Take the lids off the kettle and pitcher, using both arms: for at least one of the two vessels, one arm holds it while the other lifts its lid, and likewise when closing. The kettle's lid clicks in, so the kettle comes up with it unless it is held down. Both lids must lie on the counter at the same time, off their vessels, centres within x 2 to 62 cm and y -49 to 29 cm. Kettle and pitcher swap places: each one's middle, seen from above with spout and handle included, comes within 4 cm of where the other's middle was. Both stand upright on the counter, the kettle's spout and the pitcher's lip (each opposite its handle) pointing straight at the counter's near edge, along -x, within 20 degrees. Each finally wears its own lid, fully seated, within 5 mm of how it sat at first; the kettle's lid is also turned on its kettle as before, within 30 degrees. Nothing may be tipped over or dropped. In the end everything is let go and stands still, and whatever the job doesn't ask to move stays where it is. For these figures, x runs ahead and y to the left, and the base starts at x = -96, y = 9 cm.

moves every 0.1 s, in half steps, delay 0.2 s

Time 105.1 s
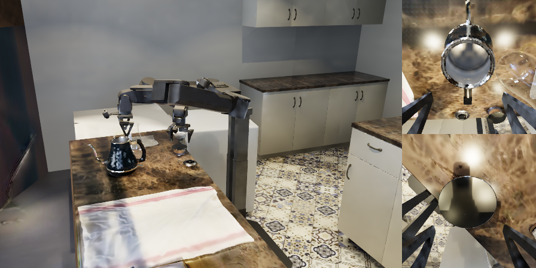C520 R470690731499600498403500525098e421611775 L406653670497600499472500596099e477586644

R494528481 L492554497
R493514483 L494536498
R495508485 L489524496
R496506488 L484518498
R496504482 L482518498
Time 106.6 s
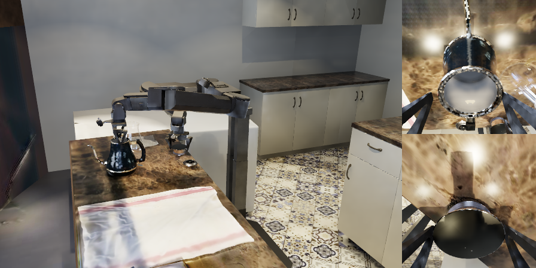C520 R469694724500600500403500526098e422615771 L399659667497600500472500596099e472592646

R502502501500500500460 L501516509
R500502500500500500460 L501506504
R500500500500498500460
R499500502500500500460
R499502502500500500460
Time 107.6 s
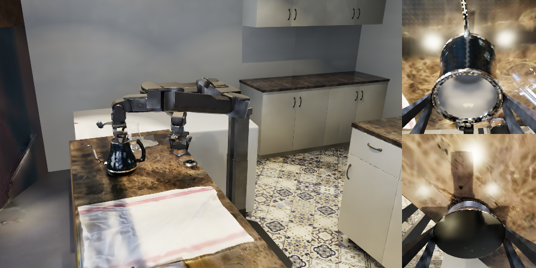C520 R469694724500600500403500526089e422615770 L400661668498600500473500596093e471593647

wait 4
L499484502500514500490
L500468500500528500490
L512450491500530500490
L521438478499528502490
L538436458498526506490
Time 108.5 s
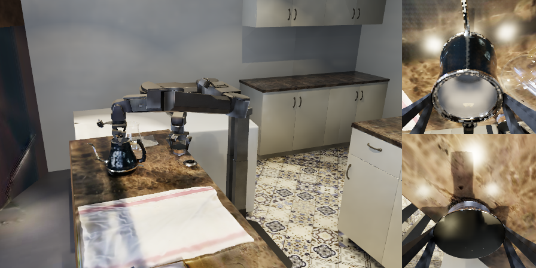C520 R469694724500600500403500525089e422615771 L401661669503600500492500600093e474591645

L553440444499526508490e571446442
L552454454500522506490e566450451
L556464460498522506490
L559472463500526506490
L559470465500524506490
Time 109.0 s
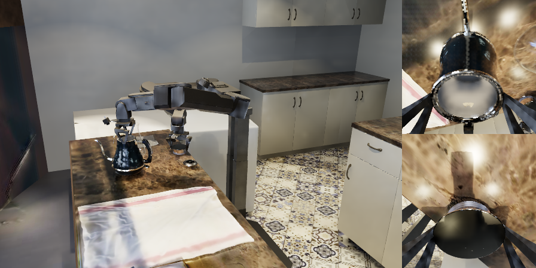C520 R469694724500600500403500526089e422615771 L411657660502600499512501599093e482587637

L557468458500526506490
L558468461500532506490
L543468468500522506490
L540470470500522506490
L543470473500534506490e556482473
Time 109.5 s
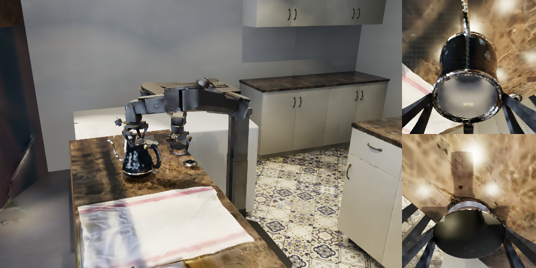C520 R469694724500600500403500526089e422615771 L426658651503600500534499594093e495586626

L548468472502538507490e560482472
L542470464500536506490
L533472471500536506490
L528472476499536508490
L522472480502536507490
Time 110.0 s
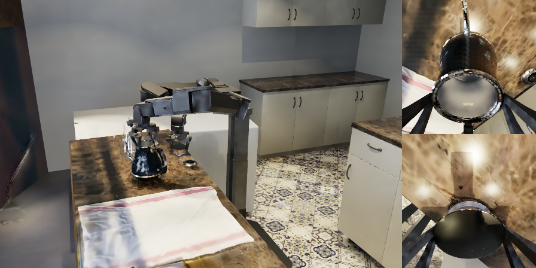C520 R469694724500600500403500525089e422615771 L437658645503600499568499574093e504586620

L519470481502536507490
L512472485501536509490
L506472483503534510490
R500476500 L503474484503532510490
R500452500500502500490 L501480484502532511490e517494495
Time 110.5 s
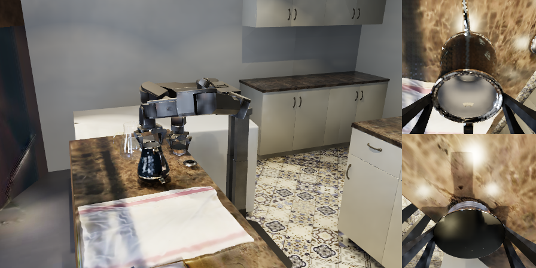C520 R469694724500600500403500525089e422614771 L442657643503600498589498546093e508587617

R496428499499506502490 L502480488504530512490e519494494
R494418498497508501490 L505480487502524511490
R495426496496508501490 L499476485502518513490
R488428498496508501490 L500476489504520514490
R485426499498508499490 L501480492502522513490
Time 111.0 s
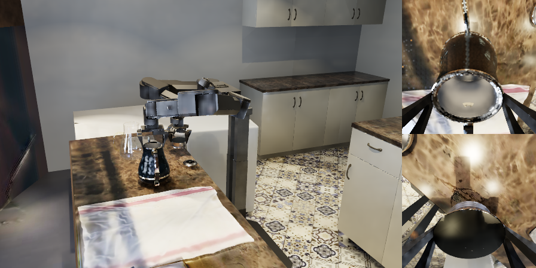C520 R468679724500600501405500531089e423605775 L444657641497600498598503518093e509589616

R480422497497510501490 L503480492502522511490
R470424494497512501490 L502480494503522510490
R462428493497514501490 L500480494503522510490
R453428490497516501490 L500480494502522511490
R448434490497514501490 L500478489500522511490
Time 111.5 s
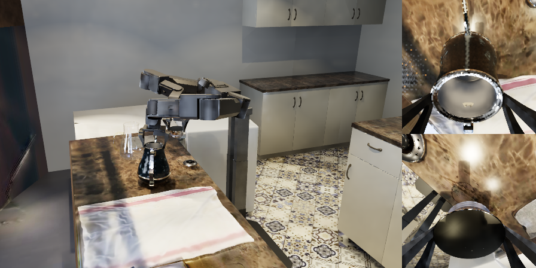C520 R463663724500600501407500537089e424594782 L445658640494600499600506496093e511593614

R441440488497516501490 L503480492502522507490
R436444490498516499490 L500480494502522507490
R429452490496516499490 L498480493502522507490
R423460490497516501490 L498478493501522509490e520448509
R420466493499516502490e521462524 L506460500497526508490
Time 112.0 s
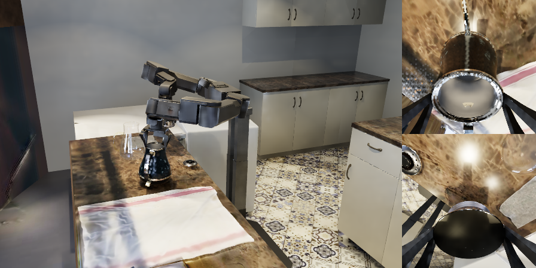C520 R451650722501600500410501544089e428585791 L446660638492600501596507474093e512597612

R420470493499516502490e522458516 L510468514497532508490
R417466496499518502490 L511476517498532506490
R417470494498516499490 L509474511497530508490e522468503
R417474494500516500490 L509472516501530504490e523446514
R417470494499516502490e516472497 L515470501495530502490
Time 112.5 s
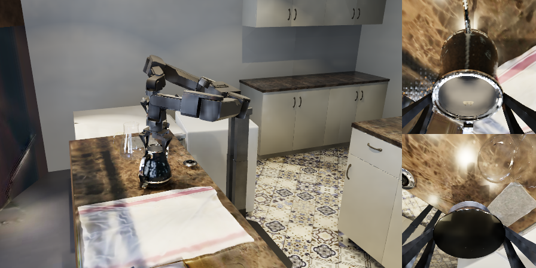C520 R432643721501600500415500552089e431578796 L447659637492600502587508451093e514590614

R417468495497516501490e517468493 L511476491492528504490
R421470496499516502490 L511478500496528501490
R432482493500514500490 L510478501496526499490
R446492492500510500490 L504478499496522501490
R462494489500508500490e508484477 L499474502497518503490
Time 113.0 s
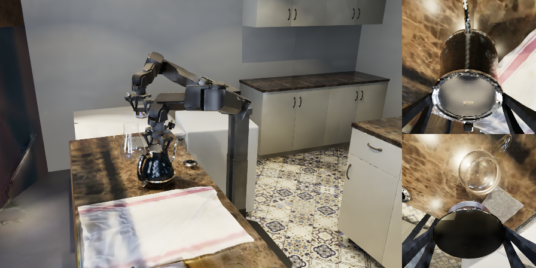C520 R414637720500600499420500561089e433575795 L450659635496600501574504433093e516582617

R475510491501506498490e506486477 L501474503497520503490
R480514495504506501490 L501474503495522502490e515502494
R486510493 L502476501496520501490e514510490
R490512492500504500490 L498484512503516503490
R494512494 L506490506504510501490
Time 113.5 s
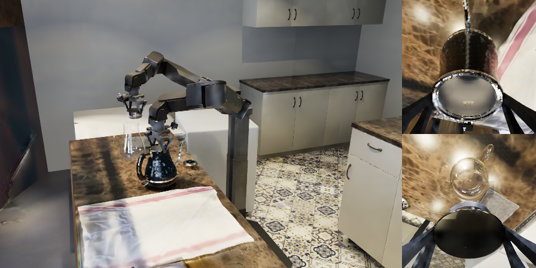C520 R409639720500600500423500564089e433575793 L449656634497600497562499422093e517580618

R499512496 L506490494500522500490
R499508496 L511490491501534498490e529514485
R502504494 L513482488499534502490e539520478
R502504494e505490487 L510484497504536506490
R502504494e505490487 L510488501503522503490
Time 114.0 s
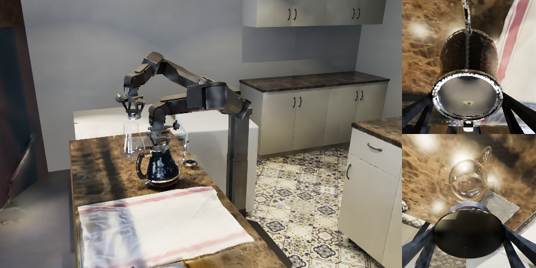C520 R408640720500600499424501564089e433575792 L451657634501600497541497409093e518581616

L505490498
R500494494 L504490501
R499494496 L502488501
L502488501
L502488501
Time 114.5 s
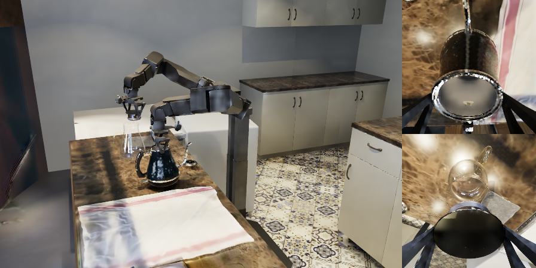C520 R408641719500600500424500565089e433574791 L452657634501600498533498406093e521583614

L501488503
L499486502
L495486502
L496488501
L496492499
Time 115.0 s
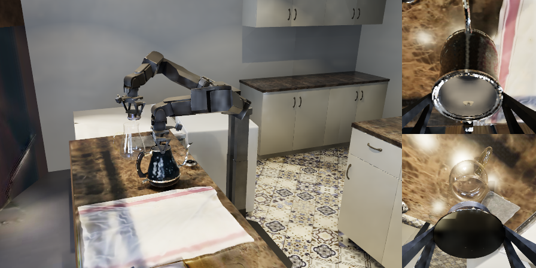C520 R408640719500600500424501565089e434574791 L453657634501600499533499406093e522583614

hold
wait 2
R491504490 L500506500
R484506480 L500514500
R479510474 L500520500
R479514476 L504528501e496530488
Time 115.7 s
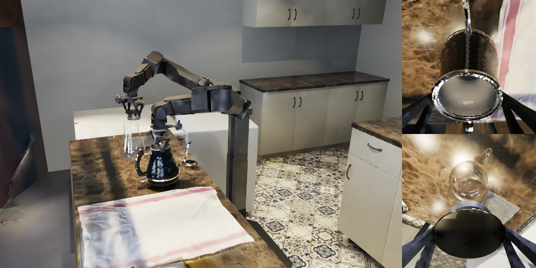C520 R407640717500600499424500565089e433574790 L452656634499600498533499406093e522584614

R486522491 L506534502e493536485
R493526502 L506540506
R497530508 L509538505
R499532508 L505530504
R501532509 L505524504
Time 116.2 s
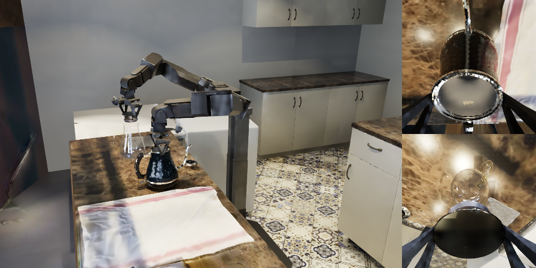C520 R404642713500600498424501565089e432576785 L452660634498600498533499406093e522587612

R504532508 L505520504
R504532508 L505518504
R502532507 L505516504e498518493
R502532507 L505516504e498518493
R500532506 L505518504
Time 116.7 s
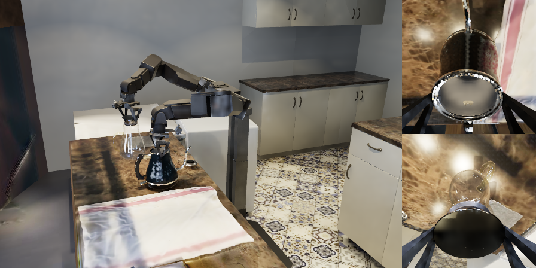C520 R404648713500600498424501565089e431578785 L452660633498600498533499406093e521588612

R500526506 L508514501
R501524504 L508514501
R499524502 L508514501
R499524502 L508512501
R502524501 L506510502
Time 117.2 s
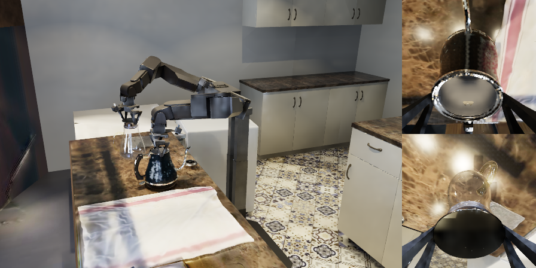C520 R404652713500600499424501565089e430581784 L451661634497600498533499406093e521589611

R502522501 L506510502
R502516501 L506508502
R501512503 L506508502
R502510501 L504508501
R502510501 L504508501
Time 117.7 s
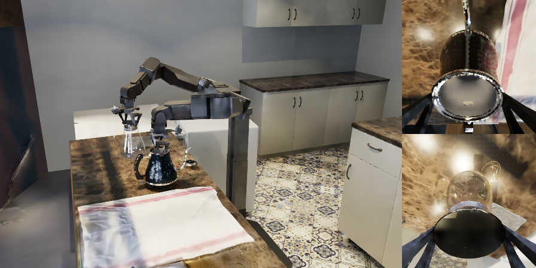C520 R404654713500600499424501565089e429582784 L451661634497600499533500406093e522590611

R502508501 L504508501
R502506501 L504508501
R502506501 L504508501
R502506501 L504508501
R502504501500500500514 L504508501501500498514
R502504501500500500511 L504508501501500498508
R502504501501500498510 L504508501499500497507
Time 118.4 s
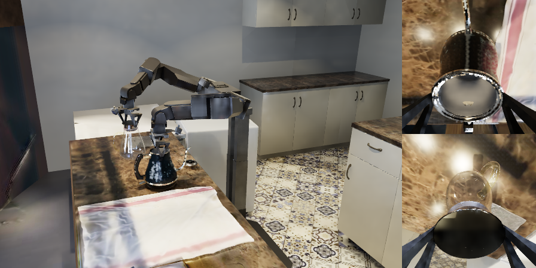C520 R403654713500600499424500565092e429582783 L452662634498600499533500406095e521590611

hold
R500494500
R500494500 L499496497
R500496500
R500476500 L498474499505500487500
R500452500 L500454500509500474500
R517436506499486504500 L481442493507486479500
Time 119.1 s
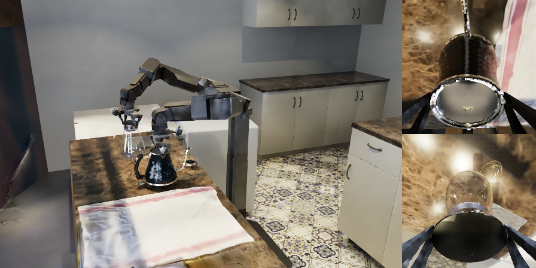C520 R404655714501600501424501565098e429581784 L455663635506600501531500405099e520589612

R534436512497474503500 L472442495505472487500
R557466524497472501500 L473464497503470491500
R563494537497478501500 L471476503505472493500e467468527
R569510539498476499500 L473480505504474495500e469470527
R572510536498476499500 L469478498499474497500
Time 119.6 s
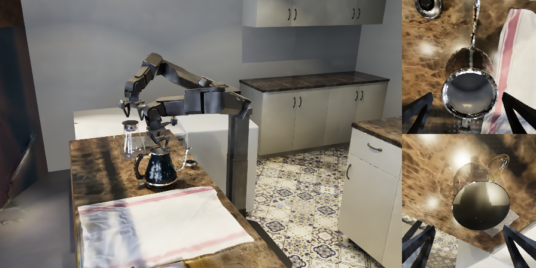C520 R413646717500600501414500551098e432576789 L453656637522597513548501412099e514585616

R568506534498476499500 L469478504503474497500
R568506534499476502500 L468482508506474496500
R568508534497478501460 L468484512506474496460
R573508534498476499460 L468488512506474496460e469486523
R568508534498478499460 L472494514508476494468e469488523
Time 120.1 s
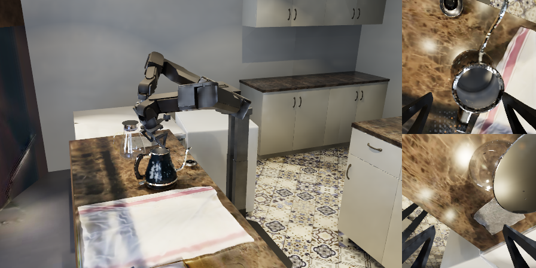C520 R430650724501600501405500533086e433575797 L449652638523595519566499425086e507581621

R567510534497478501478 L471492505504474495489
R568512534497476501495 L470488507507472498500
R568512534497476501500 L468490506507474498500
R565522533497474501500 L470492513510476497500
R561530532499472502500 L469492517510474497500e472496520
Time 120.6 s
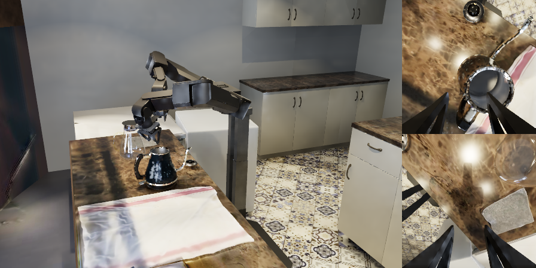C520 R447655731501600501401501514044e434575801 L444651641523592531581499442053e502580624

R556536532501474498500 L469492515510474497500e476494519
R550550528501474498500 L469490504503474497500
R544566526501474496500 L468486506507472498500
R542566525504476495500 L470492508509474499500
R535568521505474498500 L468494514511474500500
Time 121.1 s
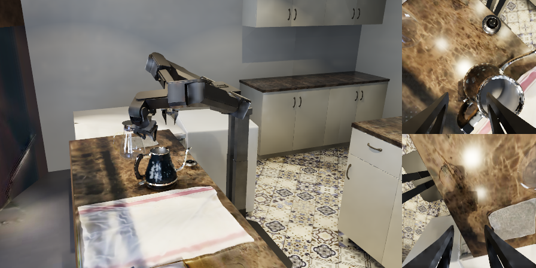C520 R458664736499600498400498491044e431579800 L439649645519589542592499462053e497581627

R526572516503472499500e467568474 L466492518513472500500e485508505
R523566514506480496500e467574484 L469492515512476502500e487504506
R521564512505486491500 L467490503506474502500
R506550506501486498500 L469486510513468500500
R502538505503490499500 L470492507514476503500
